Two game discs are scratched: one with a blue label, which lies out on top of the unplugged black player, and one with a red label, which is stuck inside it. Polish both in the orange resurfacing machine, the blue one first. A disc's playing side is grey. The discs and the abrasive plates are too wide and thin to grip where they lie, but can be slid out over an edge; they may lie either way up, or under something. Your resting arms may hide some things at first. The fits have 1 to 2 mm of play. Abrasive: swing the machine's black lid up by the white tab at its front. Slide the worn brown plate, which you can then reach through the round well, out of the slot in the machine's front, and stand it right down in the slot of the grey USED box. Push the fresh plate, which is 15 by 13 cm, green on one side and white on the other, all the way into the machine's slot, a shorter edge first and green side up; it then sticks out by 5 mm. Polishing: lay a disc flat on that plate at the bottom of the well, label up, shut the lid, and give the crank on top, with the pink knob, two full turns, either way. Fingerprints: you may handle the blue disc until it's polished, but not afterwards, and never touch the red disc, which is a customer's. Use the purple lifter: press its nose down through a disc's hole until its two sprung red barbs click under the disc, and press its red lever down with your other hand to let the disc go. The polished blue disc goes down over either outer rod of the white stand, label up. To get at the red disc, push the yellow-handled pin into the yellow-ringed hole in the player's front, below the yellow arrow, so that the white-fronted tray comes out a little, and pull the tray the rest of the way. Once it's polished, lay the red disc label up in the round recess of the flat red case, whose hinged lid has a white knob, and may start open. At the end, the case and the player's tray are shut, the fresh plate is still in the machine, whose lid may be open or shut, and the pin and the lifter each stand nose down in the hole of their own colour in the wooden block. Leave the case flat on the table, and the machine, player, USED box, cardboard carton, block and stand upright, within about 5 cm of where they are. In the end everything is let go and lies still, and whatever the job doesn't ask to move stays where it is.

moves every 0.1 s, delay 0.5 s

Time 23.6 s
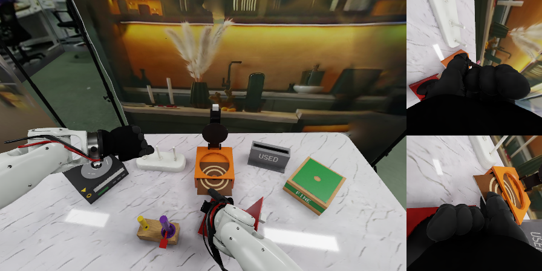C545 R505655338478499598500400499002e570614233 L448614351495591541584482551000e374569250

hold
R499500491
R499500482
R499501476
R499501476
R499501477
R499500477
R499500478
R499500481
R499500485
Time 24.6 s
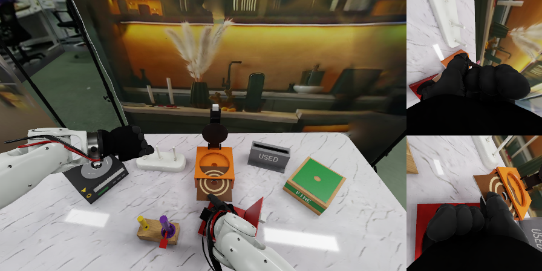C545 R504655330478499598500400499002e572613228 L448614351495591541584482551000e374569250

R500500492
R500500493
R500500492
R500500491
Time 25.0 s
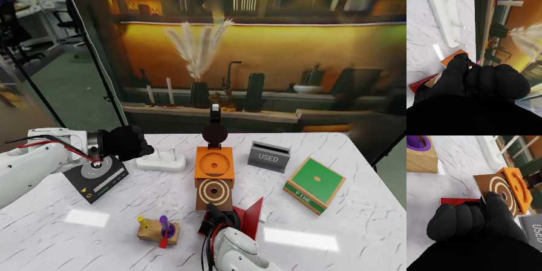C545 R504655322478499598500400499002e574612223 L448614351495591541584482551000e374569250

R500500492
R500500493
R500499493
R501499496
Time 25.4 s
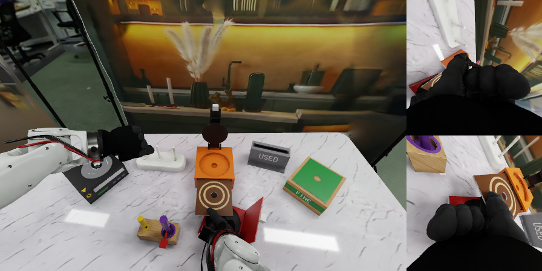C545 R504655319478499597500400499002e575611221 L448614351495591541584482551000e374569250

hold
hold
hold
hold
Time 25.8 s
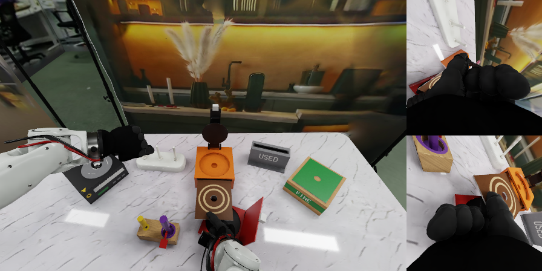C545 R504655316478500597500400499002e575610219 L448614351495591541584482551000e374569250

R500485498 L503498503497496494500
R500471497501499499500 L505495505493491488500
R498467509503494497500 L505496506493490487500
R499470520505490495500 L505496505494491489500
R501474523506492496500 L503498504495493492500
R502476525507492495500 L503497504496494492500
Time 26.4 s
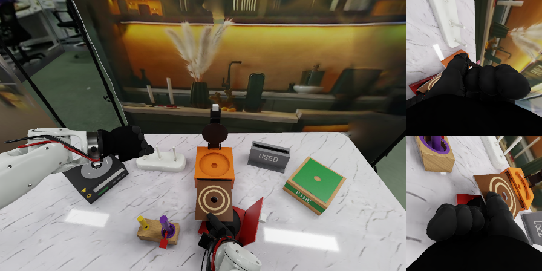C545 R504654315478500598499400500002e576610219 L449613351497592539583480553000e374570250

R502476527507490494500e504500519 L504497504495492490500
R502475529507491495500e504500519 L504498504495492491500
R507475528507491495500 L505497503495493491500
R511475529507489493500 L506495504494492489500
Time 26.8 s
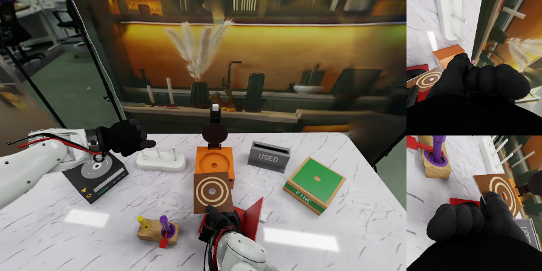C545 R503642320467497594494400494002e579610223 L451611353508595530571473565000e375572250

R512479526507491494500 L505497503495493491500
R516480524507491495500 L505497503496494491500
R522483524507489494500 L506496503495493489500
R523485523507492494500 L505497503495493491500
